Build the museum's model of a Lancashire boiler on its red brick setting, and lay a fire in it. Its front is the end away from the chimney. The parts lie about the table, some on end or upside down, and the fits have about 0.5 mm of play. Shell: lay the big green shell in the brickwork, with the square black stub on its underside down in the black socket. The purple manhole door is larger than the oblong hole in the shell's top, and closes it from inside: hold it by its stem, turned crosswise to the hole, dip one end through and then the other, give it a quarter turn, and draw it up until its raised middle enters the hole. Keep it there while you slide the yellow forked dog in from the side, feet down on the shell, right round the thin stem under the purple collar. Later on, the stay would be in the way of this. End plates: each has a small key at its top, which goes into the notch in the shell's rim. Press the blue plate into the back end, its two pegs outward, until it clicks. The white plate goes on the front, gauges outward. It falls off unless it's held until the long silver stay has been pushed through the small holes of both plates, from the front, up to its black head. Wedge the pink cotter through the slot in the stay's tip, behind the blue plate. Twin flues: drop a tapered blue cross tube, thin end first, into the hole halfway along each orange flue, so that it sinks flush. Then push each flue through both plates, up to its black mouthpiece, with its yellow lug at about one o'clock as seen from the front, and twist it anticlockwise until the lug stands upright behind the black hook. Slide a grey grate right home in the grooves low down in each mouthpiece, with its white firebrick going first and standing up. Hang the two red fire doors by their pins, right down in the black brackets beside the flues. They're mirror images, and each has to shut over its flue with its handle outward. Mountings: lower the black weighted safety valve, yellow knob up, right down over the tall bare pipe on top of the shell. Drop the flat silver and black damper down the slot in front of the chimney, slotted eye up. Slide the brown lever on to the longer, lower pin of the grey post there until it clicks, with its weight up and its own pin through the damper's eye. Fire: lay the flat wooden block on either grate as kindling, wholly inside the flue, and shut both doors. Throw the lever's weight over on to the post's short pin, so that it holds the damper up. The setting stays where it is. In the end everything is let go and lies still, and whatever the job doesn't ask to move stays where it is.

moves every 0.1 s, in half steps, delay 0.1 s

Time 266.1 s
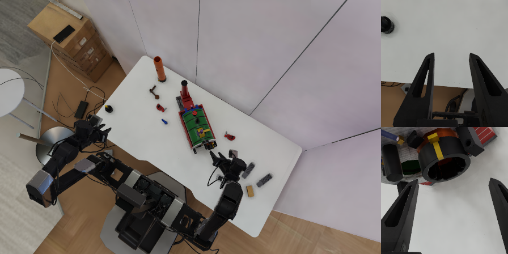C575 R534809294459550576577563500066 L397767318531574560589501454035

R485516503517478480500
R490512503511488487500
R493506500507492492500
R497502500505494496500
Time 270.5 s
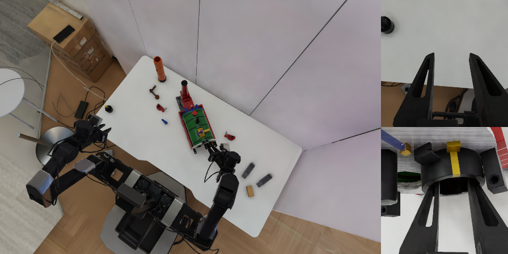C575 R528813302454548575584550519027 L397767318531574560589501454035

R500496507502502499514
R500496507502500499514
R500496507502500499514
R500496507502500499514
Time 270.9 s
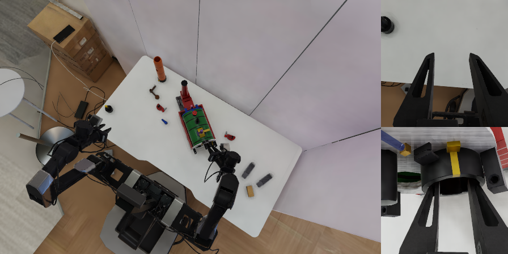C575 R528813302454549575584550519027 L397767318531574560589501454035

R500496507503500498514
R500492507504500499514
R500488507504500499514
R500488507509500486514
R500490507513500473514
R500492507515500467514
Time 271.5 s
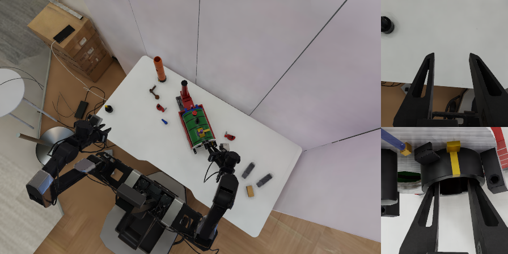C575 R528813302457549575587546520027 L397767318531574560589501454035

R500490507516500468514
R500492507515500469514
R500492507515500469514
R500490507516500468514
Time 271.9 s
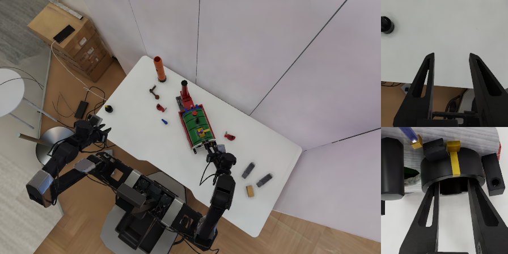C575 R528813302467552579594525522027 L397767318531574560589501454035

R499490506516500468514
R499496506513500468514
R498500504512500469514
R499500506512498469514
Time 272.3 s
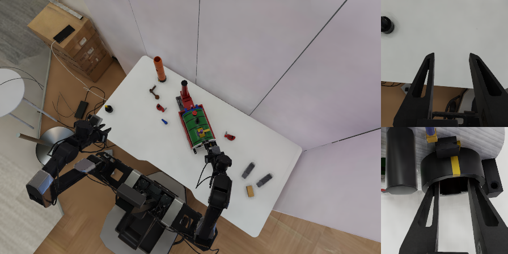C575 R529813302479551583597502523027 L397767318531574560589501454035

R499496506513498471514
R499496506510498483514
R498498504504500492514
R499498506502500496514
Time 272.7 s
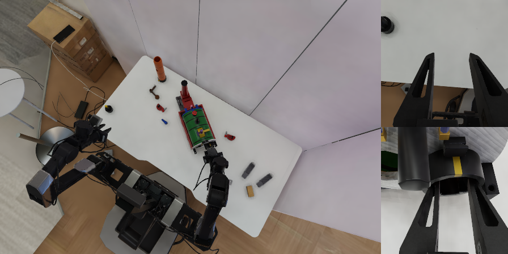C575 R529813302486549586596487523027 L397767318531574560589501454035

R499498506502500496514
R499498506503498498514
R499498506503498498514
R499498506503498498514
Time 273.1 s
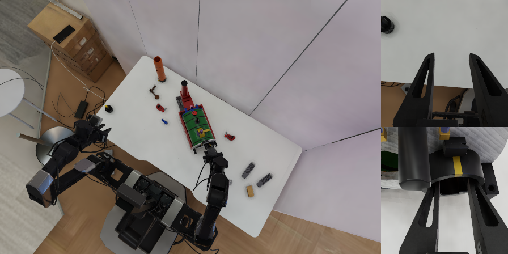C575 R529813302486549586596487523027 L397767318531574560589501454035

R496498505503498498514
R498500501502500499496
R500500497498500501500
hold
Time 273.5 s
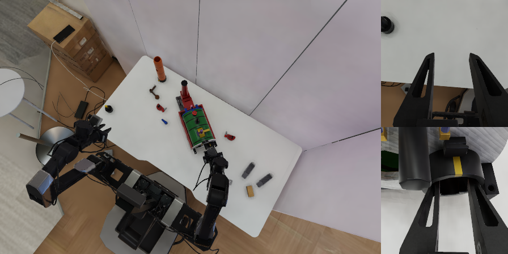C575 R529812303486548586596487523026 L397767318531574560589501454035

hold
hold
hold
R500500500
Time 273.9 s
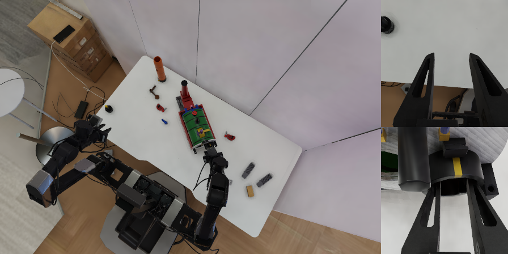C575 R529812303487549586596487523025 L397767318531574560589501454035

hold
hold
hold
hold
